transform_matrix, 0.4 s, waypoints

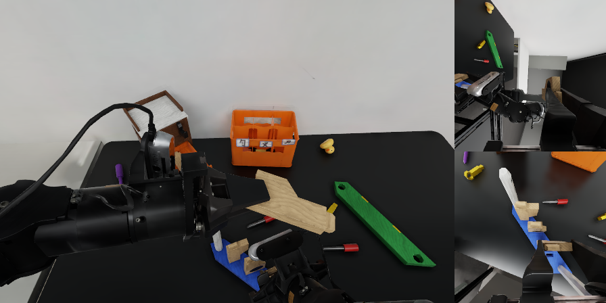R 159 -38 108, 49 19 -85, 36 -93 0, 48. L 166 15 390, 21 -96 -18, 2 -18 98, 13. Camera 27 36 628, 65 3 -76, -1 -100 -4
right matrix: 0.795 0.357 0.490 0.159 0.304 -0.934 0.186 -0.038 0.524 0.002 -0.852 0.108; gripper: 0.048
left matrix: 0.978 0.016 0.210 0.166 0.209 -0.177 -0.962 0.015 0.022 0.984 -0.176 0.390; gripper: 0.013

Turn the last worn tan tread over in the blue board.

right matrix: 0.804 0.349 0.482 0.159 0.296 -0.937 0.184 -0.039 0.516 -0.005 -0.857 0.104; gripper: 0.042
left matrix: 0.978 0.015 0.209 0.166 0.208 -0.176 -0.962 0.015 0.022 0.984 -0.176 0.390; gripper: 0.007
